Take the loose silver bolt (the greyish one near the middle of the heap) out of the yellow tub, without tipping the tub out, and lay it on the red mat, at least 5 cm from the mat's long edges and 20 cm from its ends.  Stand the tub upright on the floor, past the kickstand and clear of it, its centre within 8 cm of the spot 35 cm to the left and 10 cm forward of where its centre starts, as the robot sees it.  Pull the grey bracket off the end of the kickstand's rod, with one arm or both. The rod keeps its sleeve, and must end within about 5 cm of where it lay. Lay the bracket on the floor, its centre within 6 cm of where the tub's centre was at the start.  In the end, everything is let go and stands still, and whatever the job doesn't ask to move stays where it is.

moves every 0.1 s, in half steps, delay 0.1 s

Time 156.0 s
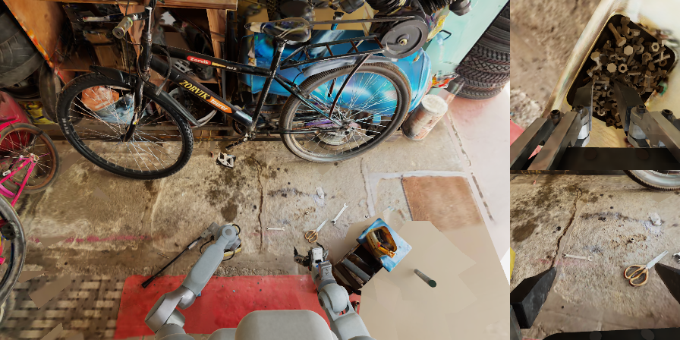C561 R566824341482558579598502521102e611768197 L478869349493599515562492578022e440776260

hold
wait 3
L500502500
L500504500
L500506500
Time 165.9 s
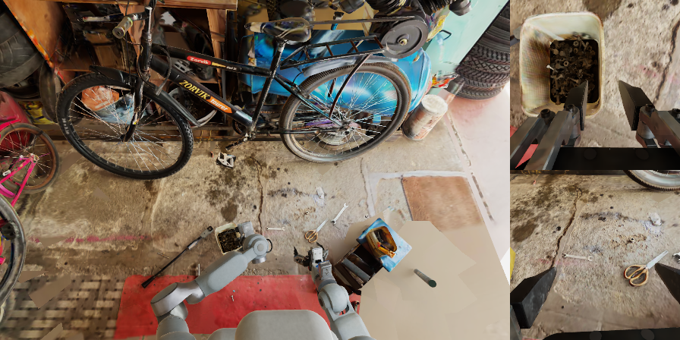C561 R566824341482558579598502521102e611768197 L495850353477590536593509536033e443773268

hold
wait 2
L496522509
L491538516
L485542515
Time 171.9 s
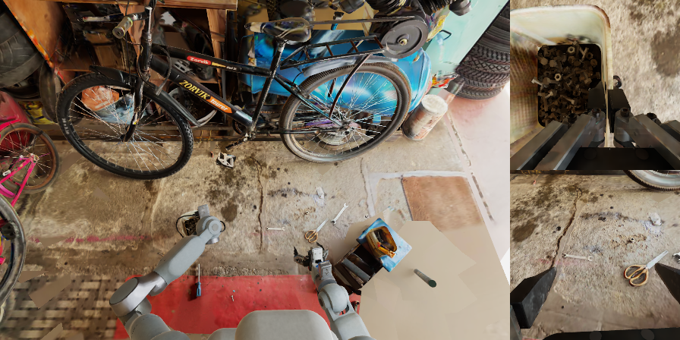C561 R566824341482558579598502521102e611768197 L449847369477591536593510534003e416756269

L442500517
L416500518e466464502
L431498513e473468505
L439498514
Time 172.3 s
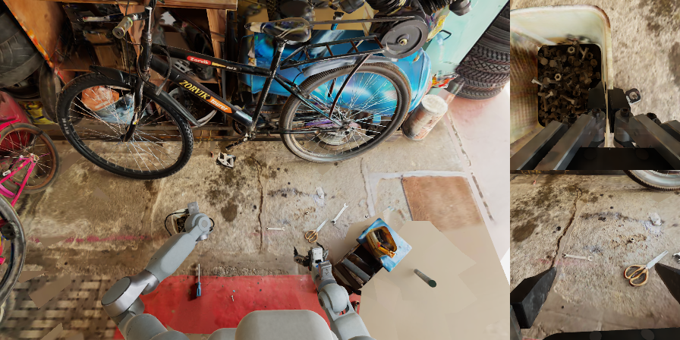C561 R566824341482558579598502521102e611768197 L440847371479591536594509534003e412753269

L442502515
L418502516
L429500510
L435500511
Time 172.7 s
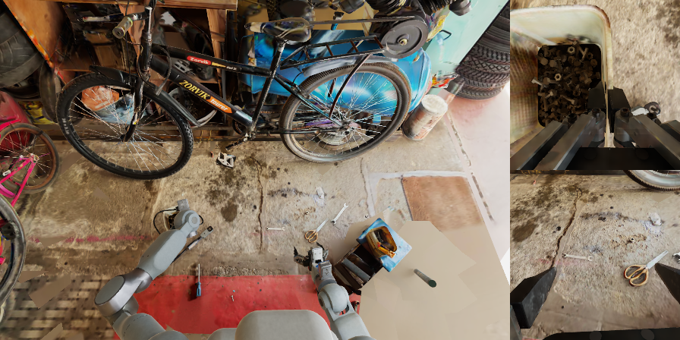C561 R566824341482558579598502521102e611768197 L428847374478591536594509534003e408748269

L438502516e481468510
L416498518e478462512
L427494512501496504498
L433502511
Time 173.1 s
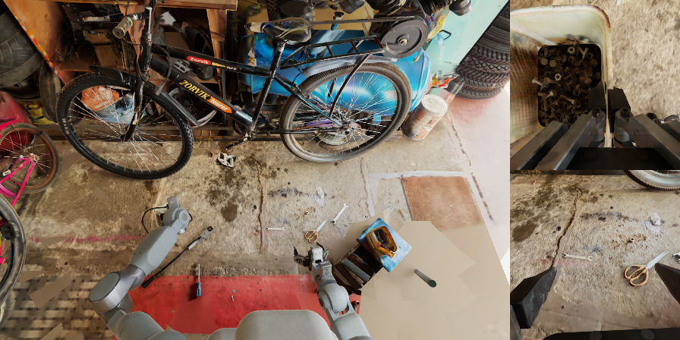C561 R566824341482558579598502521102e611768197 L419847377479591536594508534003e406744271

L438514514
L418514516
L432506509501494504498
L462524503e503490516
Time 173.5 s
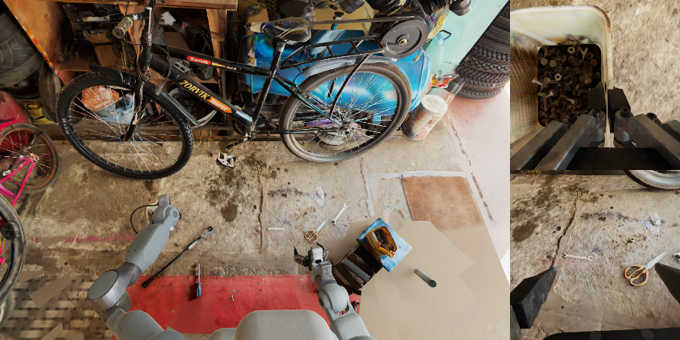C561 R566824341482558579598502521102e611768197 L406849380478591536594509534003e405742272

L486540503e510496520
L486544501
L475534499
L471526499
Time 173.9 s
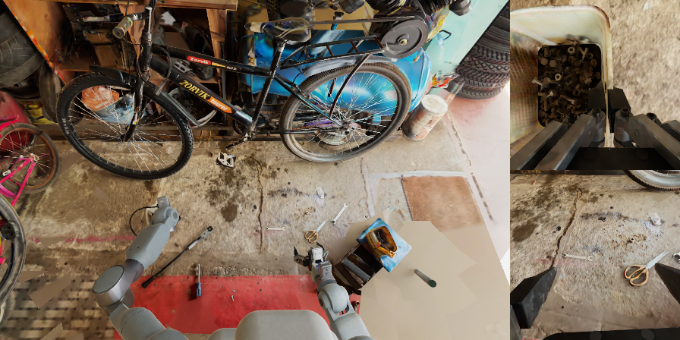C561 R566824341482558579598502521102e611768197 L405856381478591536594509534003e408743275

L479522498
L485520497
L485518497
L483518497e502494510
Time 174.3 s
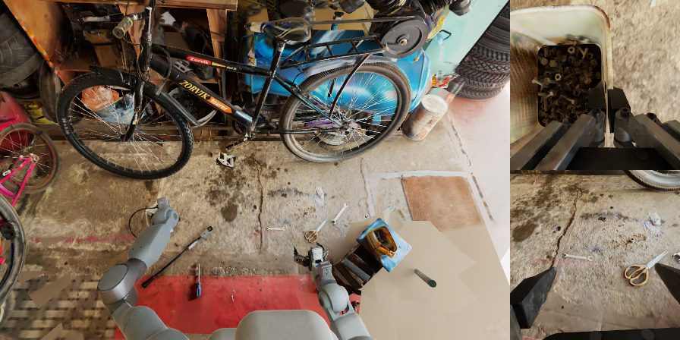C561 R566824341482558579598502521102e611768197 L404859381478591536593509534003e410744277

L485518495e502494510
L483514497
L484504503
L484500503
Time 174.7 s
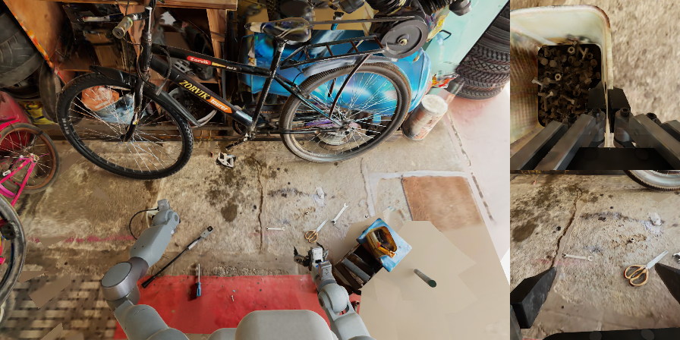C561 R566824341482558579598502521102e611768197 L404863380478591535593509534003e411744278

L486500501
L486500501
L485500499
L485500499
L487500498
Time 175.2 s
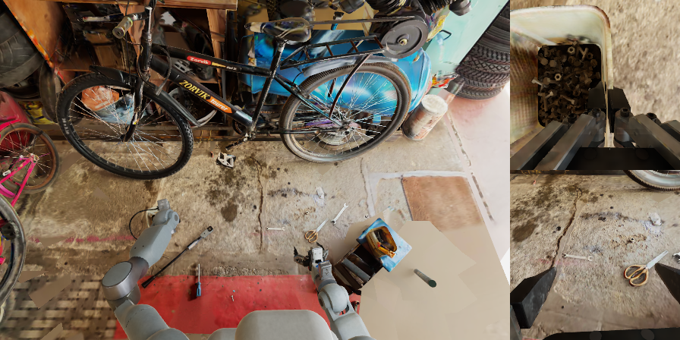C561 R566824341482558579598502521102e611768197 L404863381478591536593509535003e411744278

L492500500
L496500499
hold
hold
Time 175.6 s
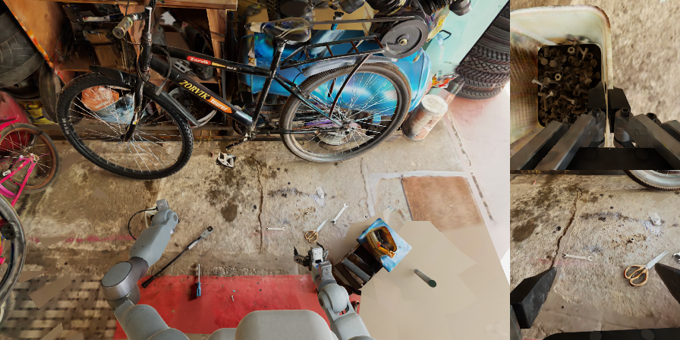C561 R566824341482558579598502521102e611768197 L402863380477591536593510536003e411744278

hold
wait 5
L500500500500500500532
L500500500500500500532
L501502496500500498525
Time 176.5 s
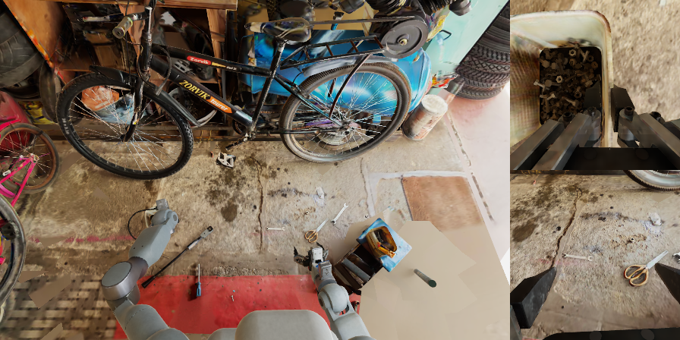C561 R566824341482558579598502521102e611768197 L402862382477590537593510536017e411744278

L504510491498502498507
L504510491
L503506493
L503504495
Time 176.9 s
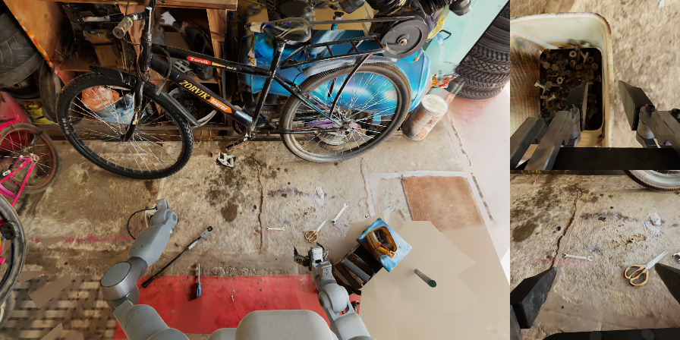C561 R566824341482558579598502521102e611768197 L402862381477590537593509535033e410743278

L512462479
L524420465
L539416470500510498500
L557438477499518496500
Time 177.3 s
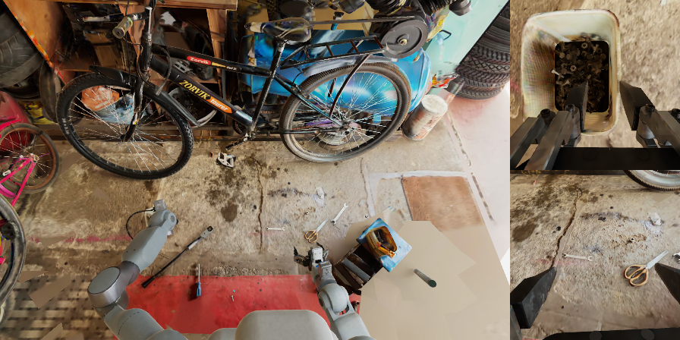C561 R566824341482558579598502521102e611768197 L402853376476591535593511536033e404739273

L558474483497528496516
L551498488495536497516
L548512487493540497512
L542512486494538499500e494474513
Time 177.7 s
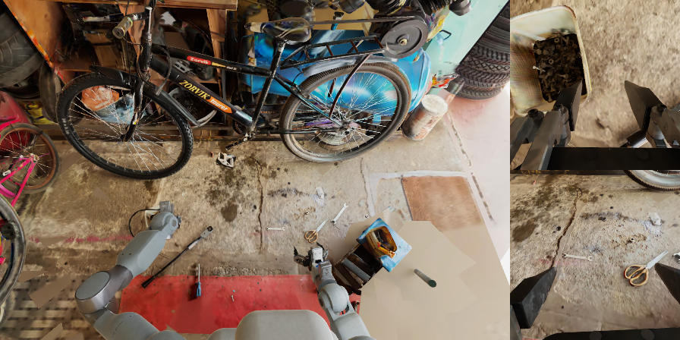C561 R566824341482558579598502521102e611768197 L412849373485592537598509518046e399735269

L542510488494536499500e496472519
L542510488494538499500
L542512488494538499500
L542514488494538499500
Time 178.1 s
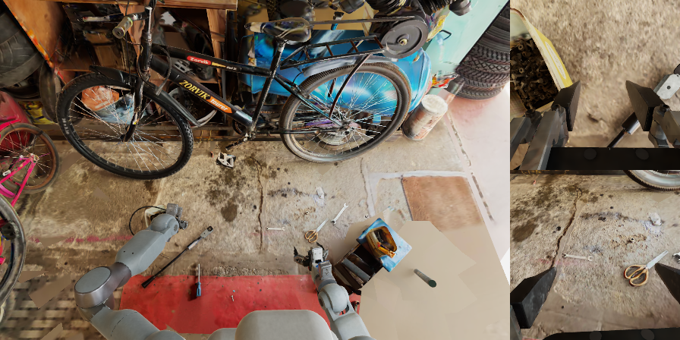C561 R566824341482558579598502521102e611768197 L423852369497594535599508487049e399731272

L542512488494538499500
L540512488494536499500e510476533
L540512488494536499500e513474538
L539510490494538501500
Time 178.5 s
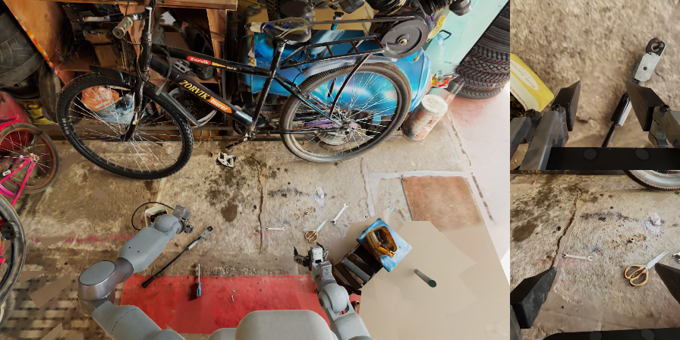C561 R566824341482558579598502521102e611768197 L431855366506595530593505464049e400728276

L533510492494534499500
L529508494496528499500
L522506498498522500500
L512504500498512500500
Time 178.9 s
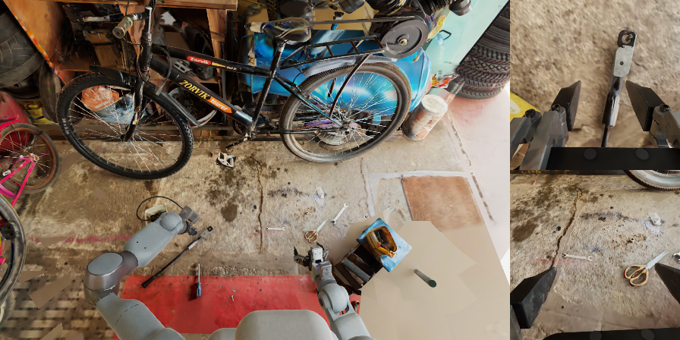C561 R566824341482558579598502521102e611768197 L440858364514596523580503441049e403726282

L510502500498510500500e512486522
L508502500500512500500e512482522
L510502500498514500500
L510502498498512500500
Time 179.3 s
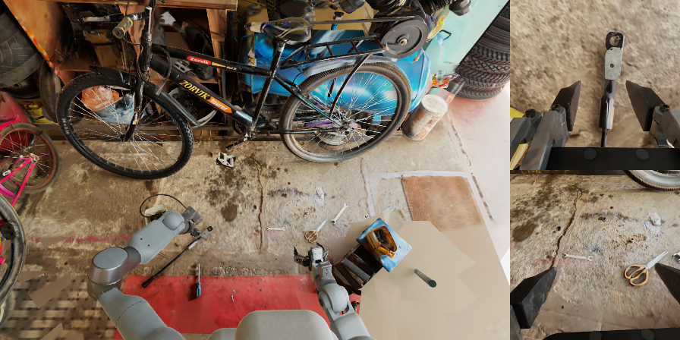C561 R566824341482558579598502521102e611768197 L443859363516596520575501434049e405724286

L511500502500512500500
L512502500500512500500
L506502501498508500500
L503498504
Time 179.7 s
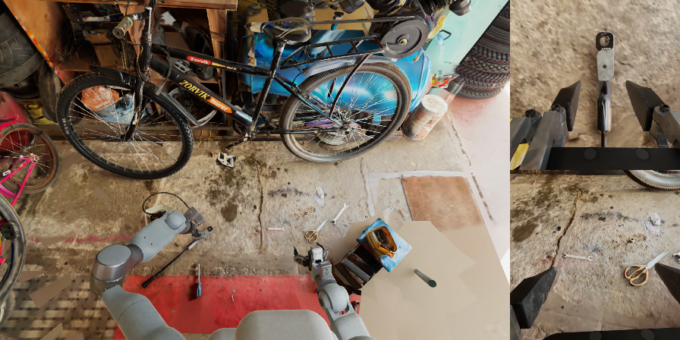C561 R566824341482558579598502521102e611768197 L445860362518597518569500428049e407724288

L497496507
L497498505
hold
hold
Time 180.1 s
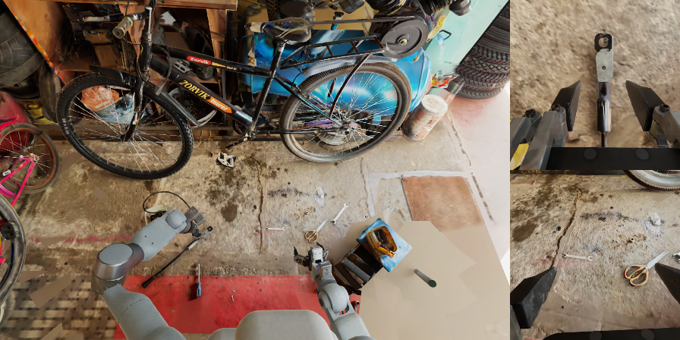C561 R566824341482558579598502521102e611768197 L445860362518597517569500427049e408724288

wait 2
L507526507
L514546510502498500500
L517554503
L504534499
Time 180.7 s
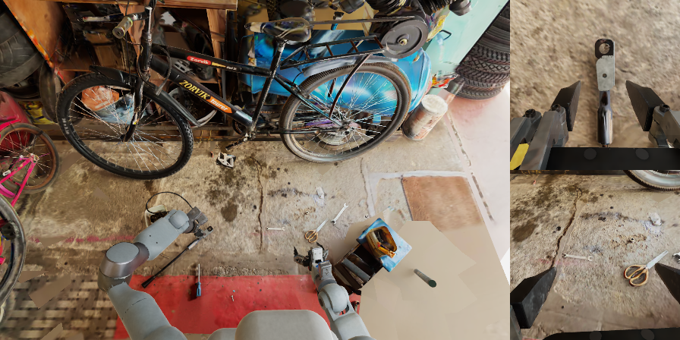C561 R566824341482558579598502521102e611768197 L448865364518597518569501427049e411727290

L503526504
L503526506
L509528502
L504524501
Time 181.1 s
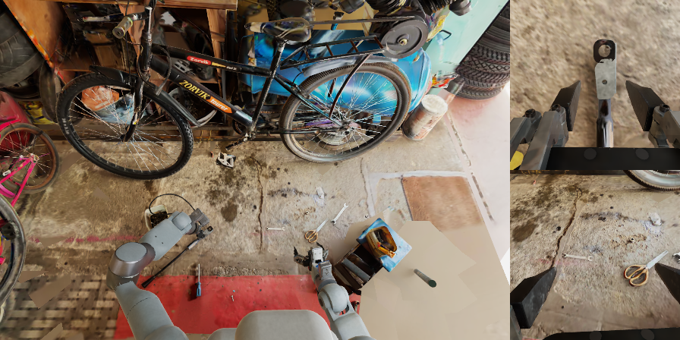C561 R566824341482558579598502521102e611768197 L449870364518597518569501428049e415731291

L502518502
L502516502
L504516501
L504516501
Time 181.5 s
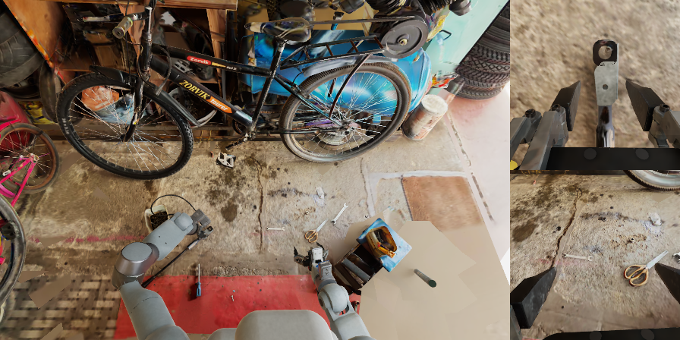C561 R566824341482558579598502521102e611768197 L449874365518597518569501428049e418734292

L504516501
L502510500
L502504500
hold
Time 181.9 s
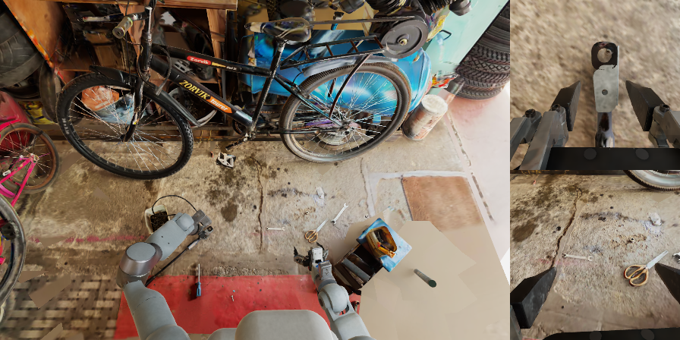C561 R566824341482558579598502521102e611768197 L450876365518597518569501428049e420736293

hold
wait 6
L500500498500498500460
L500500498500498500460
L500500498500500500461
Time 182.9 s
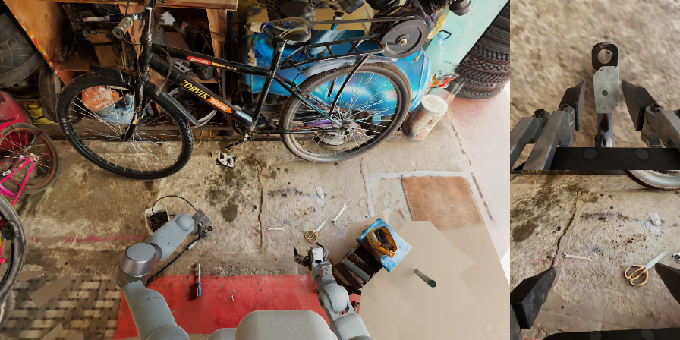C561 R566824341482558579598502521102e611768197 L450876366518597519570501428032e420736293

L498500498500500500476
L498500498500500500476
L498500498500500500476
L505500507
L513500514
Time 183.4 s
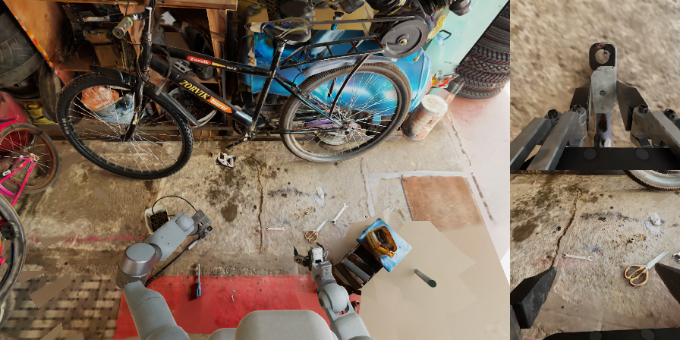C561 R566824341482558579598502521102e611768197 L450876365518597518570501428025e420736293

L520498521
L525498524
L519498517
L513476514
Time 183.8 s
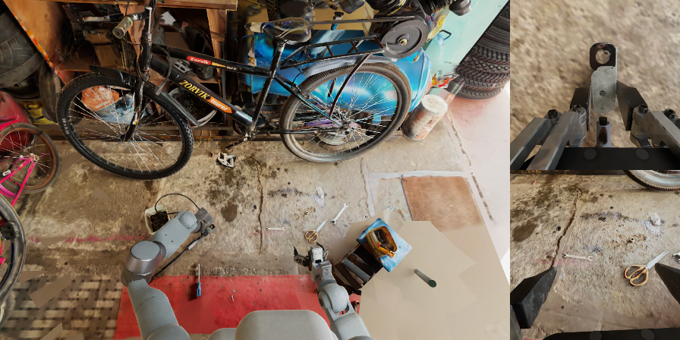C561 R566824341482558579598502521102e611768197 L454876368518597518569501428025e422737294

L509456513
L509462515
L511482512
L507496503
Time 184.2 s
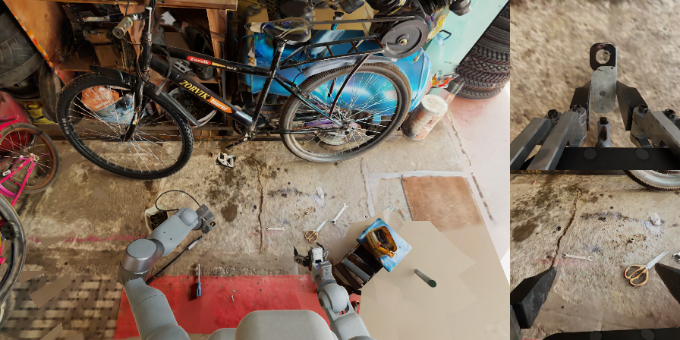C561 R566824341482558579598502521102e611768197 L455871370518597518570501428025e421734295

L502498502
L503498504
L503498504
L503498504
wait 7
L523498483
L548498464
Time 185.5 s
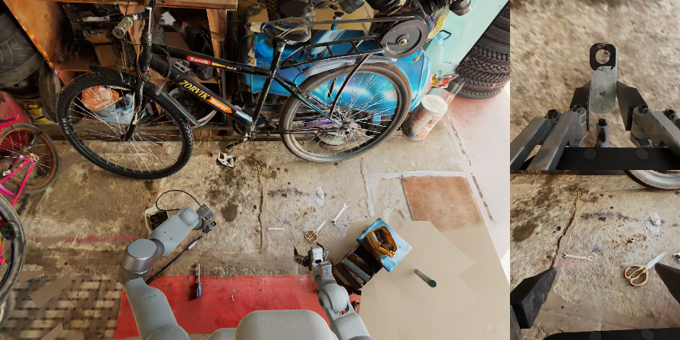C561 R566824341482558579598502521102e611768197 L455871370518597519570501429025e421734295

L568498450
L571498448
L567500446
L564500449
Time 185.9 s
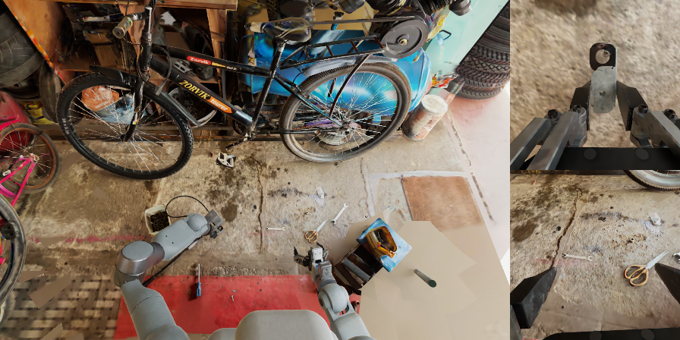C561 R566824341482558579598502521102e611768197 L466870363517597519570502429025e418733293

L542500465
L532508474e508496509
L526514477e512498510
L531514472
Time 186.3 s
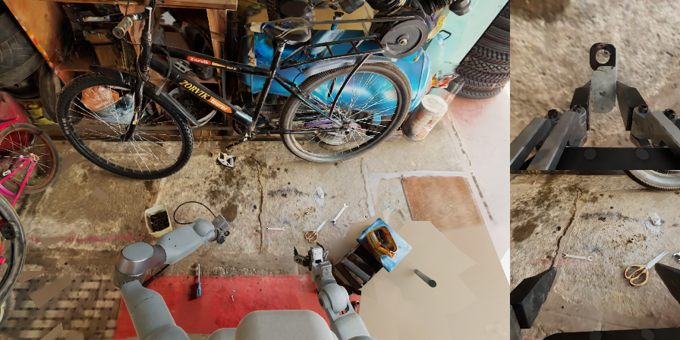C561 R566824341482558579598502521102e611768197 L473870358518596519571501429025e418734293

L528512476
L522512477
L519510482
L512506488e511492512
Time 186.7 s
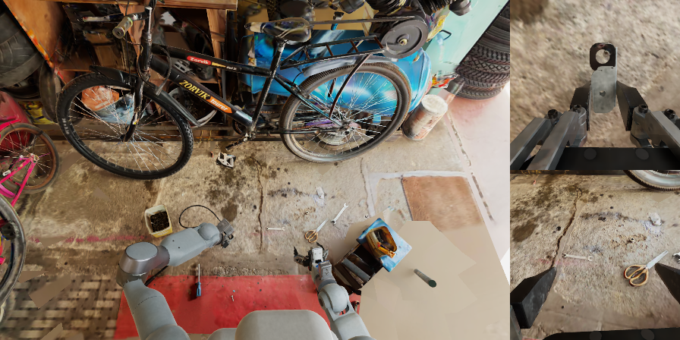C561 R566824341482558579598502521102e611768197 L478872354518597519570501428025e420735294

L506510491e513490516
L499514496
L498516498
L497514496
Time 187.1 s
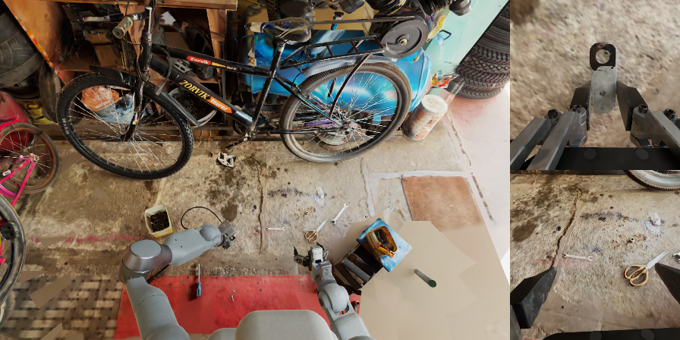C561 R566824341482558579598502521102e611768197 L480874353518597519570501428025e422734296

L499512494
L499510494
L501506494500500500526e507496507
L501506494500500500526e505494507
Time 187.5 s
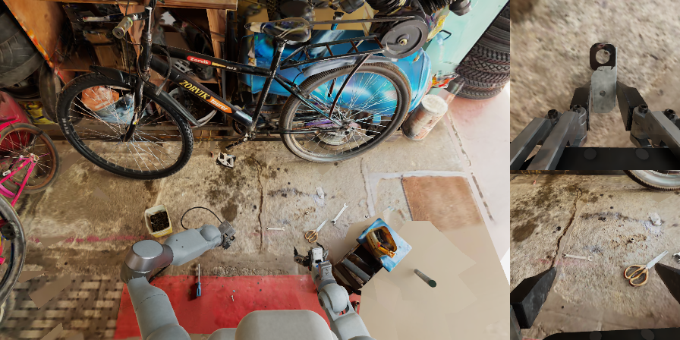C561 R566824341482558579598502521102e611768197 L480875353518597519570501429026e423735296

L499502496500502500522
L499502496498502500506
L497502496
hold
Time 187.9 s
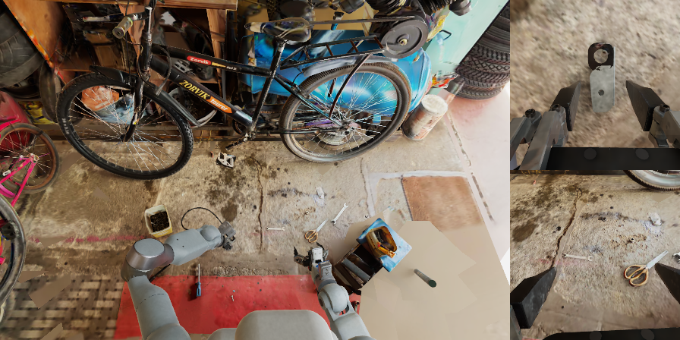C561 R566824341482558579598502521102e611768197 L480876353518597518570501428049e423734297

hold
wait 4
L492454491
L482408483
L482382481
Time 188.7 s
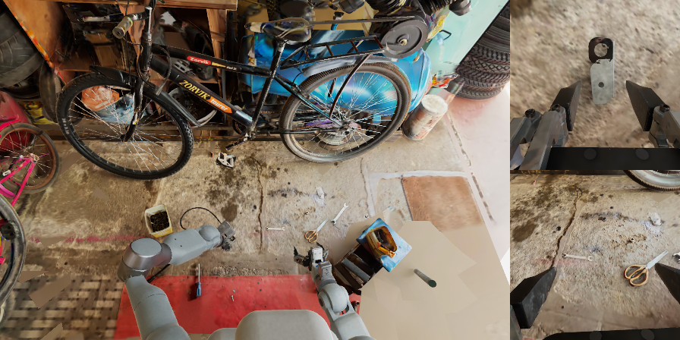C561 R566824341482558579598502521102e611768197 L477871351517597518570501428049e420731296

L493380477
L503426483
L509470494
L507498495
